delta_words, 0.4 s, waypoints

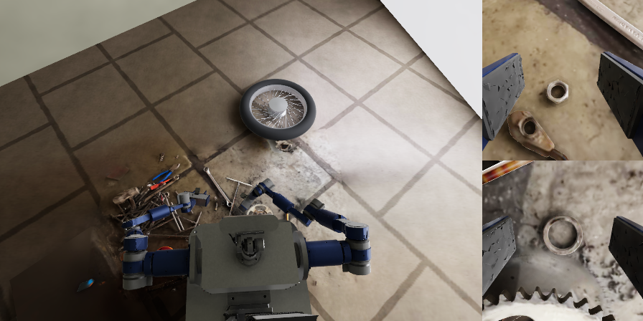R 25 1547 562, -20 97 15, 60 0 80, 69. L -252 1534 627, 10 77 63, 99 0 -16, 54. Camera 1600, 0 87 49, 100 0 0

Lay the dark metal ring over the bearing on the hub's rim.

R left 1 down 9 away 1 tipaway 0 close 7 L open 1
